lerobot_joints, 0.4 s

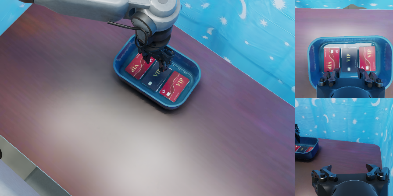R joints 43 -61 -106 137 41 -19 -17, 295 -335 228, 78 22 -59, 27 -96 0, 89. L joints -10 -69 63 -72 -156 33 -75, 504 44 98, 0 -1 -100, 6 -100 1, 44. Camera 166 -211 1092, 24 20 -95, 64 -77 0
{"right_j1.pos": 42.8, "right_j2.pos": -60.8, "right_j3.pos": -105.8, "right_j4.pos": 137.4, "right_j5.pos": 41.5, "right_j6.pos": -19.2, "right_j7.pos": -17.5, "right_grip.pos": 100, "left_j1.pos": -10.2, "left_j2.pos": -69.2, "left_j3.pos": 62.5, "left_j4.pos": -72.4, "left_j5.pos": -156.4, "left_j6.pos": 33.3, "left_j7.pos": -75.2, "left_grip.pos": 49}

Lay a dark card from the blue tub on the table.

{"right_j1.pos": 42.8, "right_j2.pos": -60.8, "right_j3.pos": -105.8, "right_j4.pos": 137.4, "right_j5.pos": 41.5, "right_j6.pos": -19.2, "right_j7.pos": -17.5, "right_grip.pos": 100, "left_j1.pos": -9.6, "left_j2.pos": -70.3, "left_j3.pos": 63.4, "left_j4.pos": -70.2, "left_j5.pos": -155.0, "left_j6.pos": 33.6, "left_j7.pos": -73.5, "left_grip.pos": 49}
